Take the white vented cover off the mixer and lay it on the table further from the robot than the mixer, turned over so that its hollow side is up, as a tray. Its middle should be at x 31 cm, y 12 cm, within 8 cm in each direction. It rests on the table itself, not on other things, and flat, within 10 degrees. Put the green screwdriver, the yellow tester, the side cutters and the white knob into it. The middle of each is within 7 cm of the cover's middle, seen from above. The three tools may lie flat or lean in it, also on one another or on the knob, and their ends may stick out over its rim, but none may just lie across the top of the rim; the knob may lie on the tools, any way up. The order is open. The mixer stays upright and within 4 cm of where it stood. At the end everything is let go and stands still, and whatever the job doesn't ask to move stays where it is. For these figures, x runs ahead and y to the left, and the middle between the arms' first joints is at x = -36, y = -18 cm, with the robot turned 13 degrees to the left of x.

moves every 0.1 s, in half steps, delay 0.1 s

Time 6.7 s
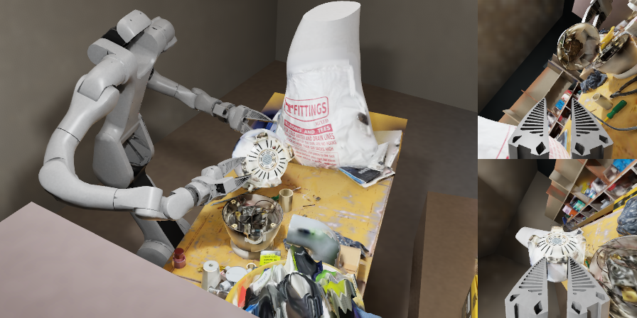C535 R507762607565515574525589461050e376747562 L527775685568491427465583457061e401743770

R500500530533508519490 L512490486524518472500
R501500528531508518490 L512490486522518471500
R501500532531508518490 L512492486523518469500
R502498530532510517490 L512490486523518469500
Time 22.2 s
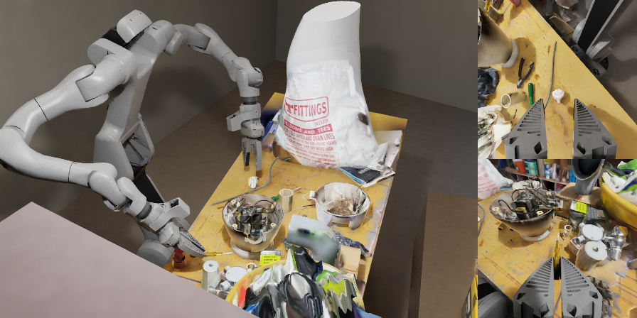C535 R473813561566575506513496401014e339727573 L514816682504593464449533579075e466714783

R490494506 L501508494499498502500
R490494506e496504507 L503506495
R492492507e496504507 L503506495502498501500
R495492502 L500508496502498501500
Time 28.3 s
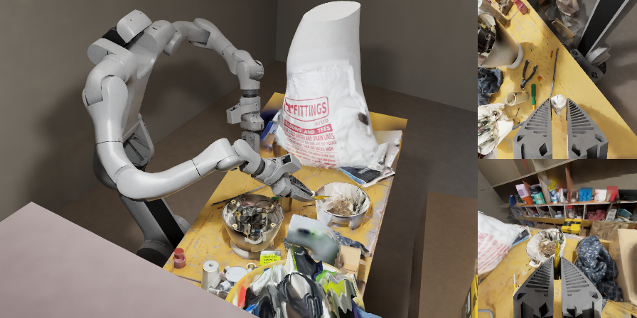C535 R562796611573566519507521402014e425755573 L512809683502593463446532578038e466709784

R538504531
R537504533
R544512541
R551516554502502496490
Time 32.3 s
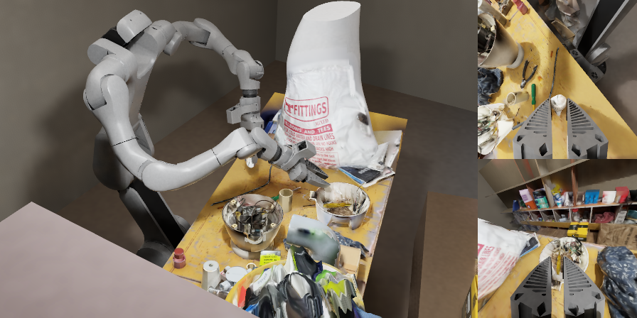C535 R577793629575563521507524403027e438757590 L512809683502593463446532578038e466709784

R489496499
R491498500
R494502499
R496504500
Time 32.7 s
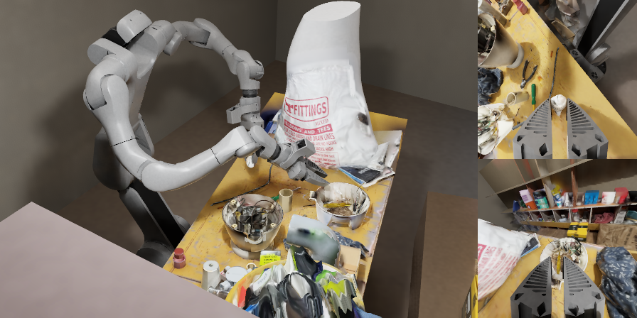C535 R576791629575563521507524403027e438757590 L512809683502593463446532578038e466709784

R495504502
R495504502
R495504502
R497504501
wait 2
R493496487 L513496475493492501490
R488490476 L527492453488484501490
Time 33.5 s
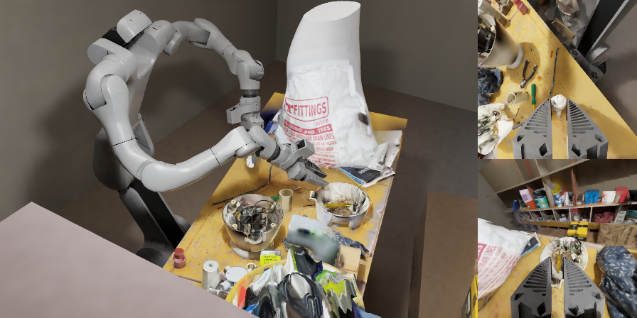C535 R575792628575563521507525403027e438757590 L512809682502593463445532577038e466709784

R484486469 L543484435484478501490
R482488470 L551478429482478500490
R483488468499502502500 L553476429483478498490
R484490471 L556478432483476498490
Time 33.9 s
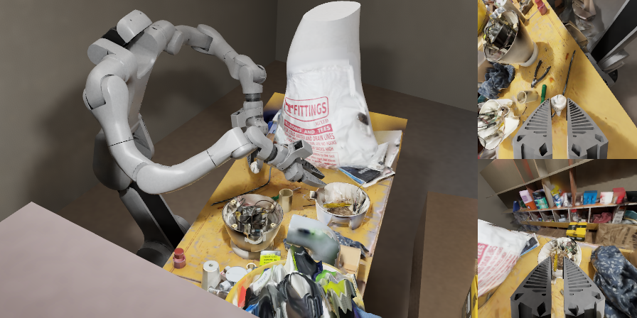C535 R572789623575563521506525403027e436757587 L517808672505589455435537567038e469715781

R484488474 L561478435483476498490
R483490476 L560482437482476500490
R490494484 L544486460488486498490e519508485
R490496485e491492475 L546488463489486499490e521504486
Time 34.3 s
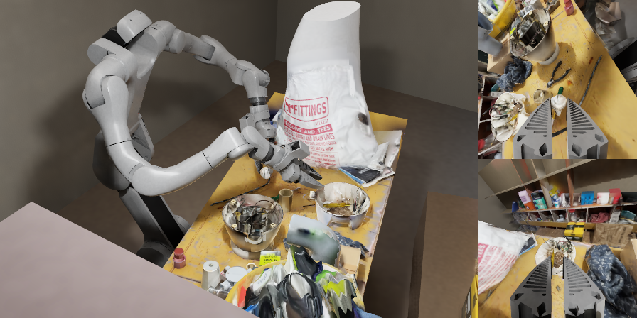C535 R569786618575563521506525403027e434756584 L526806660512584447427543553038e473724776

R489492483e489492469 L556490462488482501490
R492484473 L567486449484478501490
R499484481 L545490465489486499490
R495488484 L548492469491486500490
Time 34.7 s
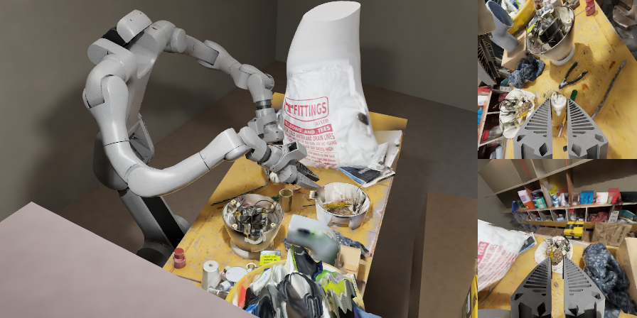C535 R567785615574564521506525403027e432755580 L535804652517580443422546541038e476728772

R490490485 L562494465488482501490
R487490482 L574490458487480500490
R492496489e490492477 L550492474491488500490
R492496489e491490475 L552492478492488498490
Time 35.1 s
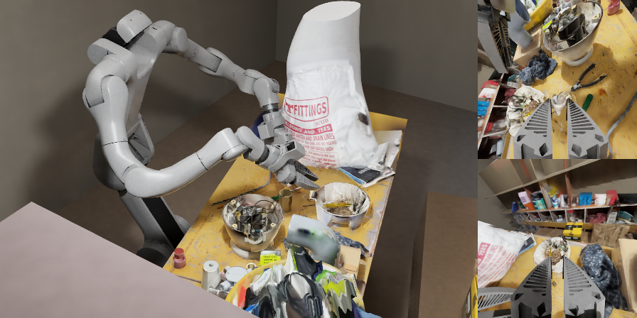C535 R565784612574564521506525403027e431755577 L544804646522576439418548530038e479734767

R496488482 L566496474491484500490
R497484480 L576496467488482501490
R497488489 L553494480491488500490
R495494493 L552496482494490499490
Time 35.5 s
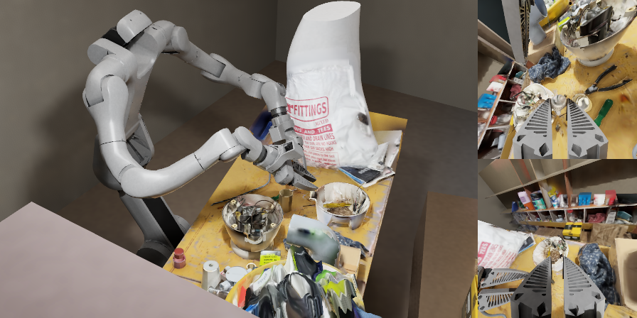C535 R563782610574564521506525403027e429753574 L555804641527573437415549520038e481738761

R493496492 L564498477491488500490
R490494488e491490479 L578494471489484499490
R493496492e492490480 L549494480491490500490
R502496492 L549498480491492500490
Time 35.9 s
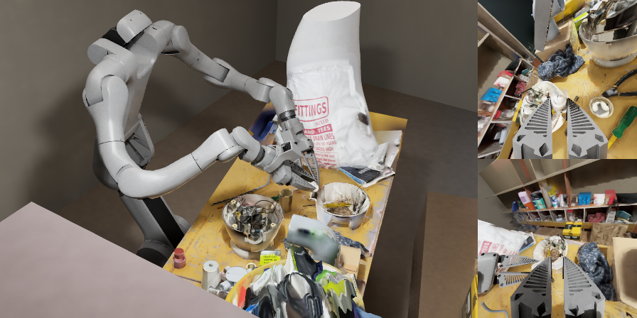C535 R561782609574564521506525403027e428753572 L566804637532569436414550510038e484741756

R505494498 L565502475491488500490
R506494501 L573502468490486502490
R504494500 L548496478494492499490
R504494500 L543508478494494499490
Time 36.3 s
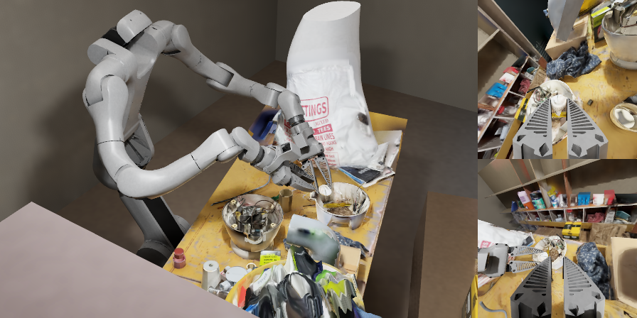C535 R561782608574564520506524403027e428752571 L577805633536566435413549502038e488742749

R504496502 L550528474494494499490
R502496501 L541522478496494500490
L537528477
L541544474
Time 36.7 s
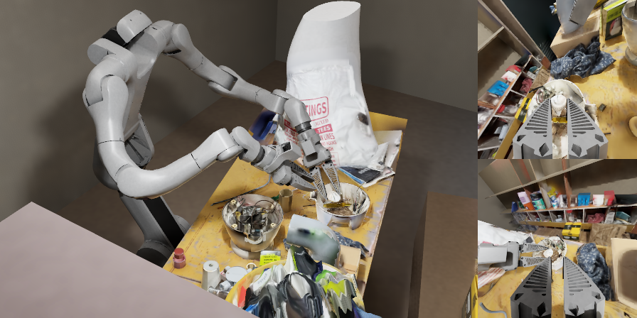C535 R562781608574564520506524403027e428752571 L584810629538565434413549497038e490743743

L530532482
L527524483
Re498494490 L530534482
Re498494490 L529534484
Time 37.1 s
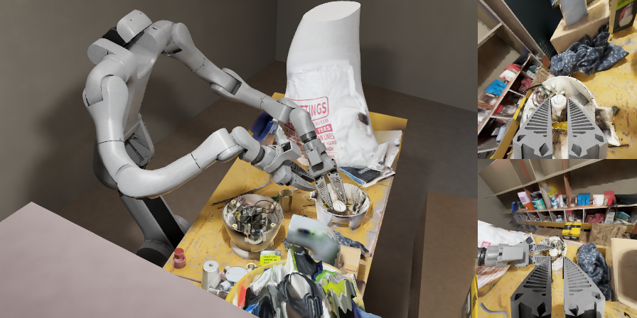C535 R562781608574564521506525403027e428752571 L589818626538565434413549497038e494743736

L526522484
L516510490499500497522
L507506499501498498522
L503506504502498501521
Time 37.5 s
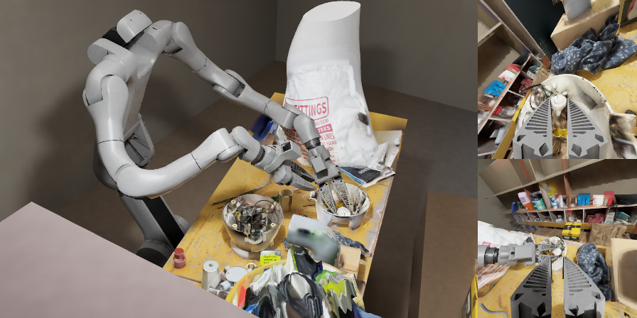C535 R562781608574564520506525403027e427751570 L593822623539564433413550497046e496742731

L504502502500498500505
L504502502
L504500502
hold
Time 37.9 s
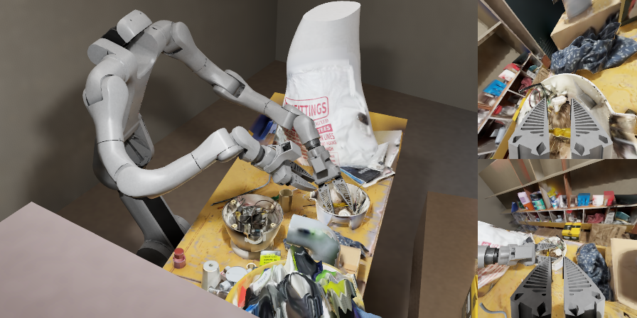C535 R562781608574564520505524403027e427751570 L593822623539564434413550497059e496742731

L491482509
L479464518
L468450526
L461448527
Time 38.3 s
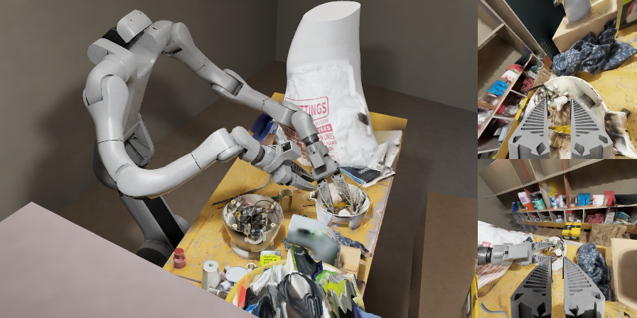C535 R562781608574564520506524403027e427751570 L591817625540563434414551496059e494743735

L465454524
L463454523
L465454524
L466456521
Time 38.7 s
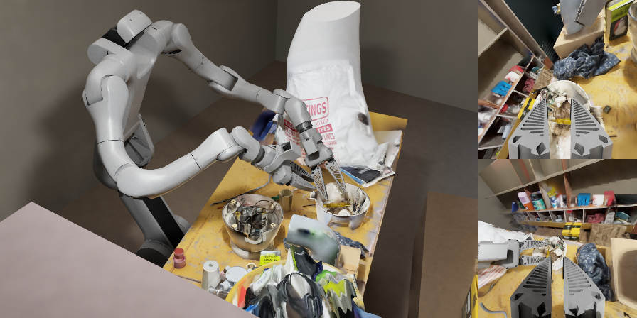C535 R562781608574564520506524403027e427751570 L585806630540563434414551496059e490743744

L477476513
L481482510
L480478512
L480478512
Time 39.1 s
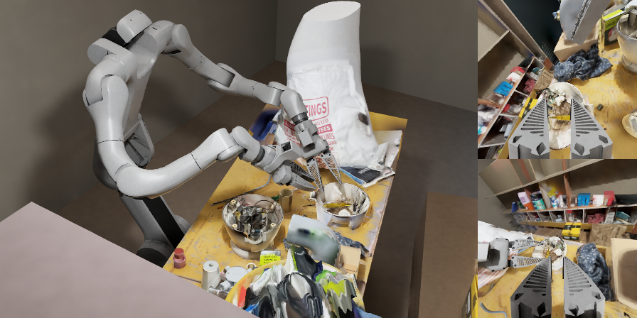C535 R562781608574564520506524403027e427751570 L581800632540563434414551496059e488742749

L482484509
L486486506
L486488504
L488492505
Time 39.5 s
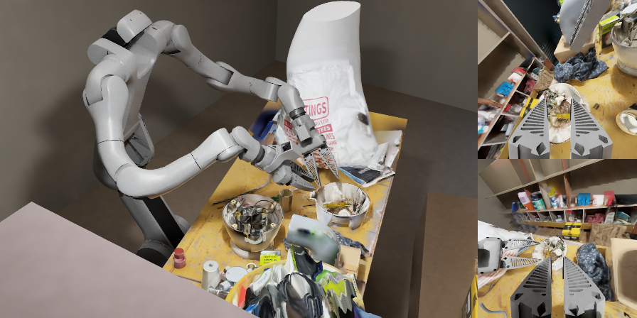C535 R562781608574564520506524403027e427751570 L579796634540564434414551496059e487742751

L489494503
L489492503
L489492503
L491494504
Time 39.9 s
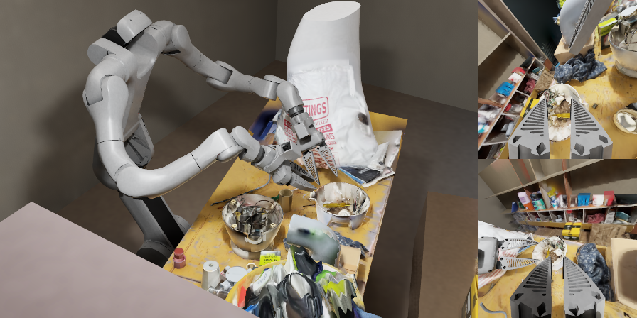C535 R562781608574564520506525403027e427751570 L578794635540564434414551496059e486741752

L492496503
L493498501
L494500499
L496502500
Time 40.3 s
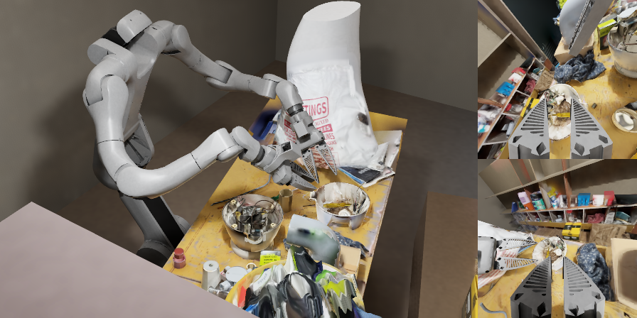C535 R562781608574564520506525403027e427751570 L577794635540564434414550496059e486741753

L496502500
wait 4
L484516483503504499500
L470532466504506500500
L464540456507508499500
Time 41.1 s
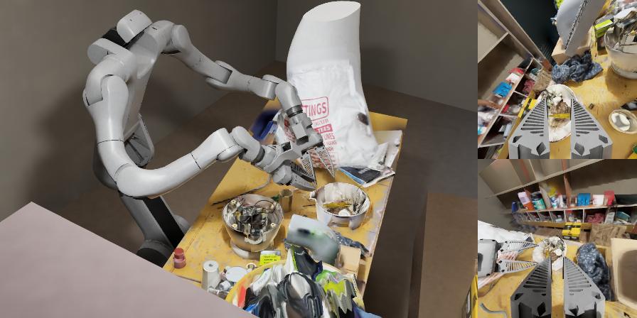C535 R562781608574564520506525403027e427751570 L574797633538565434413549499059e486742752

L469536459508508497500
L469536459509510496500
L486520475505506496500
L482518479509510496500
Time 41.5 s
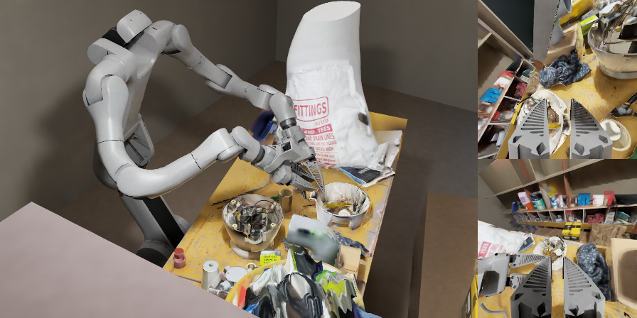C535 R562781608574564520506525403027e427751570 L566805625533569435413549507059e488743747

L467528473516520495500
L468520474514518498500
L476510485515520497500
L469514490521526495500
